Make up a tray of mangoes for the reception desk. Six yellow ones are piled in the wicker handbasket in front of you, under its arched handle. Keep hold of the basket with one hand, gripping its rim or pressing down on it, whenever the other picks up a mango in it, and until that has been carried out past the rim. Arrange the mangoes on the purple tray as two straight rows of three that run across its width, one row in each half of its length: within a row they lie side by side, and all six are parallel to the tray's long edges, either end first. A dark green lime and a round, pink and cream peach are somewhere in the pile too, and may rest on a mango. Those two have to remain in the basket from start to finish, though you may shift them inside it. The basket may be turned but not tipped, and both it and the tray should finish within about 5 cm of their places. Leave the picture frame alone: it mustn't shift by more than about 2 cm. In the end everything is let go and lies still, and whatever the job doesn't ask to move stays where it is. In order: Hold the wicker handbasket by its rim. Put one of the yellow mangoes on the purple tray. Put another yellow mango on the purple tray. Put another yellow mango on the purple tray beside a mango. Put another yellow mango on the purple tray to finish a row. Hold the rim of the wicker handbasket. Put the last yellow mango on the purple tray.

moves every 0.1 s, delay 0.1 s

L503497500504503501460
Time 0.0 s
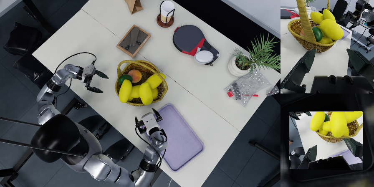C575 R507738292466551579590495543082e501728218 L460740326590530468478469408082e389734309

L505495499508507502460
L506494498513511503466
L506497498515512503485
L505499498517513504494
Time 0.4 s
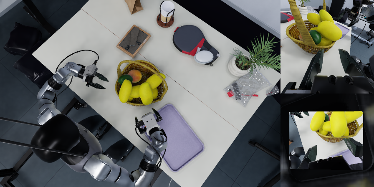C575 R507738292466551579590495543082e501728218 L462738326587535464470478407037e390732312

L505500499518513504500
L504501499518512504500
L504502499518512504500
L503502499518512504500
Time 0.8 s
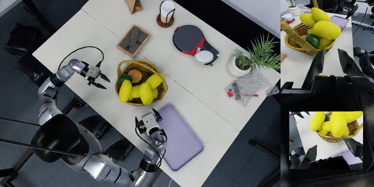C575 R507738292466551579590495543082e501728218 L464738325579546459456496410034e393729316

L503502500518513504500
L502502500518513504500
L502502501518513504500
L502502501518513504500
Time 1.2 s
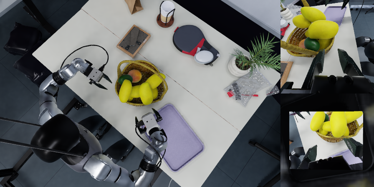C575 R507738292466551579590495543082e501728218 L465738324570557458442512419034e395725319

L503502501517514504500e506484509
L503502502517514504500e507483509
L502503501516515505500
L503504500515515504500
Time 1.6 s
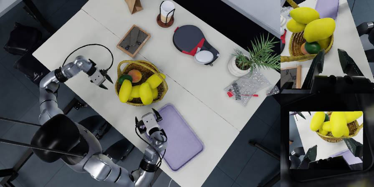C575 R507738292466551579590495543082e501728218 L466739324560569460428524435034e398721322

L503503502515515504500
L504503501515516504500e511486507
L504502502515516504500e511484507
L503504502515515505500
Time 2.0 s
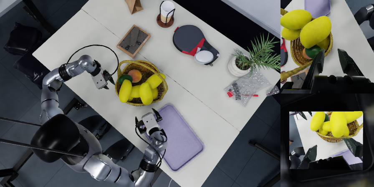C575 R507738292466551579590495543082e501728218 L467740323549579463416531455034e402718324

L504506500514515504500
L504506501514513504500
L504506502513511503500e508489503
L505505502512510502500e506487503
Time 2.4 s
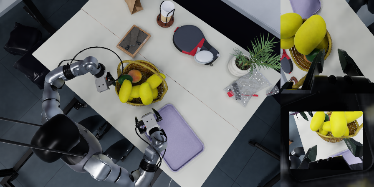C575 R507738292466551579590495543082e501728218 L468742323539587468408533476034e406715325

L502504502507506501500
L501502501503502500500
L501498503
L502497503
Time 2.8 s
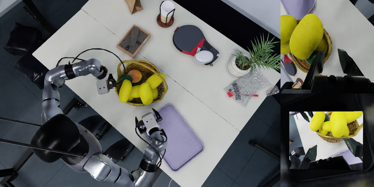C575 R507738292466551579590495543082e501728218 L469744322535589472406532486034e407712326

L502497503
L502496503
L502496502
L502497502
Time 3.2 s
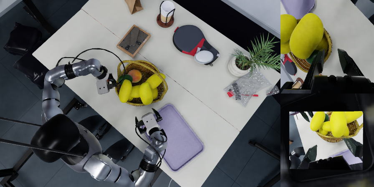C575 R507738292466551579590495543082e501728218 L469744323535590473407532486034e407712326

L501498501
L501498501
hold
hold
hold
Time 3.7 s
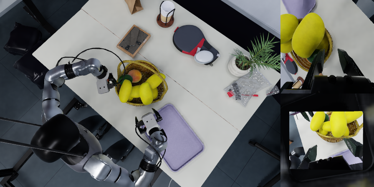C575 R507738292466551579590495543082e501728219 L469743323536589473407533485034e408712326

hold
R500490505499504497496 L504508500499501500500
R500480509498508494495 L508515499499502501500
R499482508498507495500 L506515499
R499487510497509495500 L504518498
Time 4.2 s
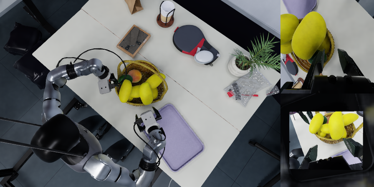C575 R508734294472553580592491538078e503726220 L471745323536589473407534486034e409713326

R501490512497512494500 L504518497e503500500
R500492511497510494500 L504516497e503499500
R501497509496510493500 L502514497499502501500
R501499509496510493500 L501511496
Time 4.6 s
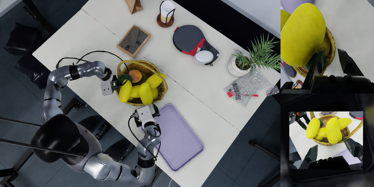C575 R508730298486557581595485528078e505724225 L473750323536590473407533487034e411714326

R501499509496510493500 L502510495
R502501506497507495500 L500509497
R502502505497506495500 L500506498
R503503506497507495500 L499504498
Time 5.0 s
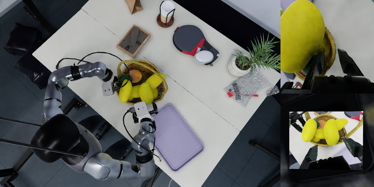C575 R508730301497561579596479520078e507722231 L474752323536589472407534487034e411714326

R503502508497508493500 L499504497
R505503508497509493500 L499503497
R504502505498507494500 L499503497
R504501502499504497500 L499503498500501501465e500495501
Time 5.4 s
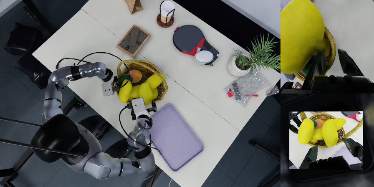C575 R508731303507564577595473514078e507722236 L474753323536589472407533487034e412714326

R504499500 L499502499500500501465e500495501
R503497501 L499500499499500501480
R503497501 L501499500499499499489
R503497501 L501499500499499500489
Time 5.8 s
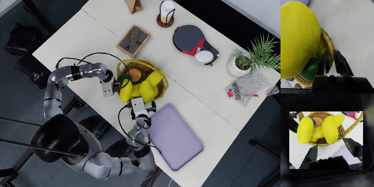C575 R508731303509564576595472512078e507722237 L473753322534590472406532489011e412714326

R503498501 L501499500499499500489
R502498501
hold
hold
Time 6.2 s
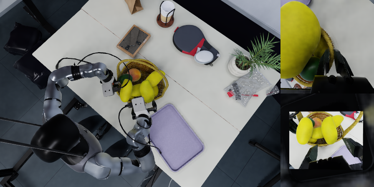C575 R509731303510564576595471511078e507722237 L474753322534589472406532488011e412714326

hold
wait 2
R502505509501500497500
R505509519502500495500
R506514525502500495500
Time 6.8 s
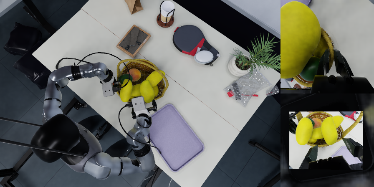C575 R509731305511563577595470511078e507722238 L474753322534589471406532487011e412713326

R505516526502499496500
R504517526501499497500
R504516525
R503514522
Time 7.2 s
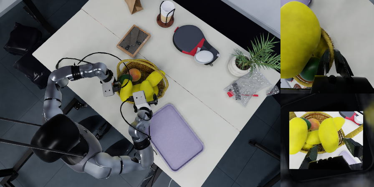C575 R511737312513562577593466511078e506724241 L474753322534589471406532488011e412713326

R503513519
R502508514
R500505511
R499502506
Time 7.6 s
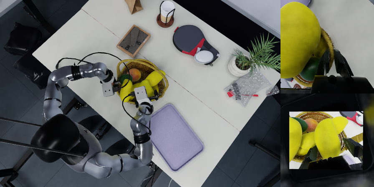C575 R513742319514562577593465511078e505725244 L474753322534589471406532488011e412713326

R498500504
R497498502501499500460
R497498502501499500460
R497497502502500500460
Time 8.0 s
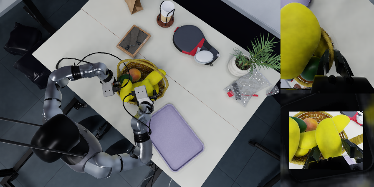C575 R513743320514562577593465512063e505725245 L474753322534589471406532488011e412713326

R497497502502500500460
R498497501501500500460
R500499500500500500460
R502492498
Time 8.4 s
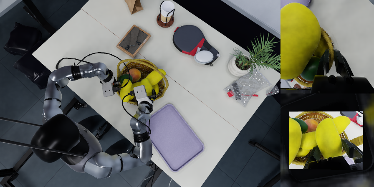C575 R512742320514562578593465512060e505725245 L474753322534589471406532488011e412713326

R503485496499499500490
R507479488496498500490
R508478482493497500490
R506486486495497500490
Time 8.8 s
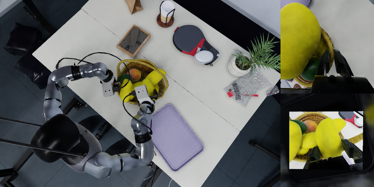C575 R515737318514563576592463513060e506722245 L474753322534589471406532488011e412713326

R499495494498498502490
R497501499
hold
R499502500
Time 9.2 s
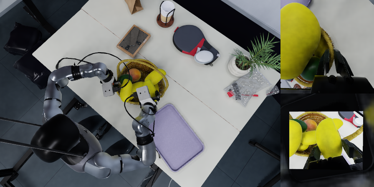C575 R516734316513565575592464516060e508718243 L474753322534589471406532488011e412713326

hold
R507500487
R515499474
R519499466498498499490
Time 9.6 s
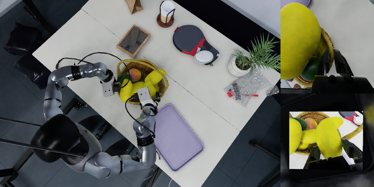C575 R517735313512566574592465516060e508718241 L474753322534589471406532488011e412713326

R517499468496496499490
R518500469495497499490
R518504469493497500490
R520506467492497500490
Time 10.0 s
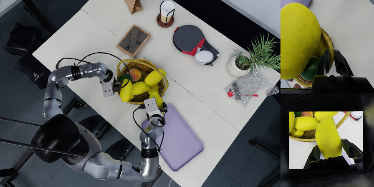C575 R524736300511571570592465520060e509715229 L474753322534589471406532488011e412713326

R521507466491496500490
R515504477494497500490
R515504478494498499490
R517507473491498499490
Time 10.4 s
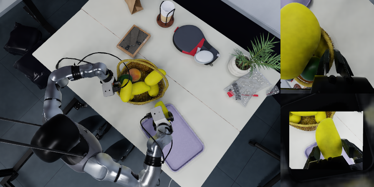C575 R530739290508577563591469527060e508711221 L474753322534589471406532488011e412713326

R522510464488498499490
R517506475492498499490
R517507474492498499490
R518509470491497498490
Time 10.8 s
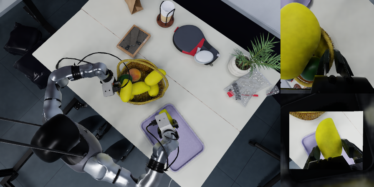C575 R535741281506584555590472534060e507708217 L474753322534590471406532488011e412713326

R523512462488497498490
R516508473492498498490
R516508472493498498490
R517510467493497498490
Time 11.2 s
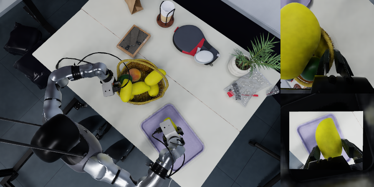C575 R540745271504589546588475540060e506707215 L474753322534590471406532488011e412713326

R522511461492496497490
R517506473495497497490
R517508473493497497490
R517513470491497497490
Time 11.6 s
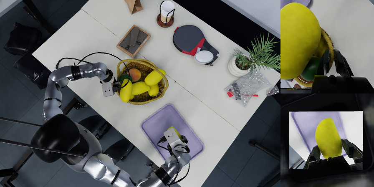C575 R545748261504591540585476546060e506707214 L474753322534590471406532488011e412713326

R518516468490497497490
R514520476493498499490
R510521486496499500490
R507522490
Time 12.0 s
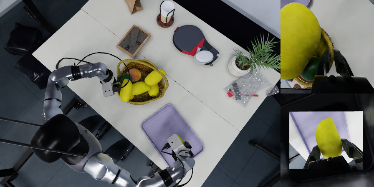C575 R550753254505594534583477551060e507709216 L474753322534590471406532488011e412713326

R507518491
R506510493
R504509494
R503508495
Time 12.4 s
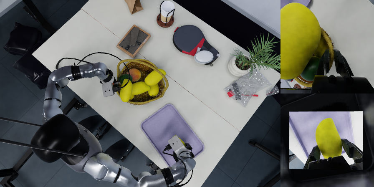C575 R552759252504594533583478552060e507713220 L474753322534590471406532488011e412713326

R503510497
R504509497
R504509496
R504509495
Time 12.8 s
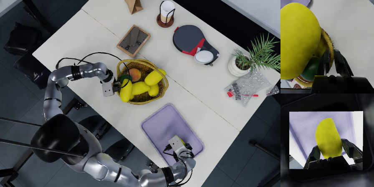C575 R553762252505594533582478552060e508714221 L474753322534590471406532488011e412713326

R503506495499501499514
R501504495498501500508
R501501496498501500505
R501501495
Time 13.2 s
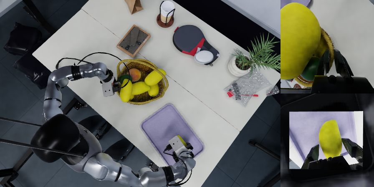C575 R553763252505594533582477552069e508715223 L474753322534590471406532488011e412713326

R501501495
R500502495
R500501496
R500501497
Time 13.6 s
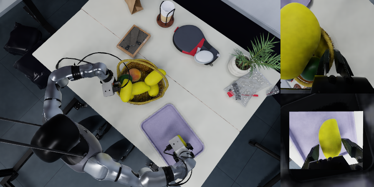C575 R553763252505595532583478552068e508714223 L474753322534590471406532488011e412713326

hold
hold
hold
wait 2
R499491498
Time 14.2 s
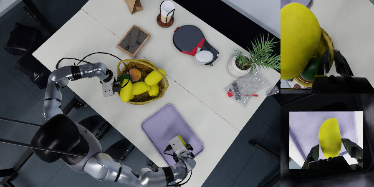C575 R553763251505595531583479551068e508714222 L474753322534590471406532488011e412713326

R498482496
R490473502
R482470511
R474475523503501504500
